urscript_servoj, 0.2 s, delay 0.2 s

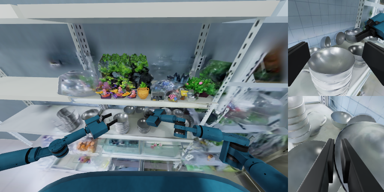R joints 148 -77 9 95 22 -45 -143, 564 -16 151, 56 64 -52, 79 -60 12, 8. L joints -101 -38 157 -123 68 23 -102, 483 224 220, 71 -69 -14, -70 -72 1, 71. Torso joints 413. Base. Camera 58 1 715, 81 0 -58, 1 -100 0
servoj([2.5891, -1.3378, 0.1491, 1.6618, 0.3849, -0.7832, -2.4948]) # right
rq_move(226) # right
servoj([-1.7635, -0.6555, 2.7325, -2.1518, 1.1786, 0.3983, -1.7753]) # left
rq_move(3) # left
set_torso([0.413])
set_base([0.000, 0.000, 0.0000])

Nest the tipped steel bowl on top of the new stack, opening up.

servoj([2.5588, -1.3769, 0.1724, 1.6963, 0.3567, -0.8616, -2.4945]) # right
rq_move(255) # right
rq_move(0) # left
set_base([0.000, 0.000, -0.0002])
